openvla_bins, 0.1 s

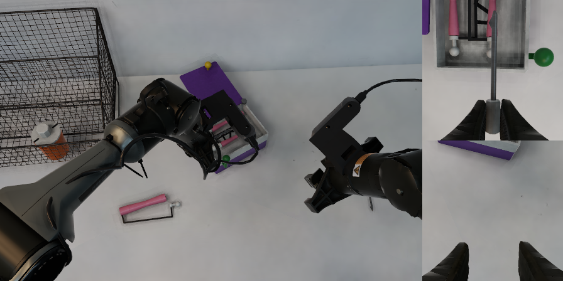R 179 53 657, -22 6 97, 73 -65 21, 34. L -22 6 757, 14 25 96, 51 81 -28, 8. Camera 783, 0 -49 -87

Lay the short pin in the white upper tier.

128 127 128 128 128 128 85 137 128 137 128 128 128 0
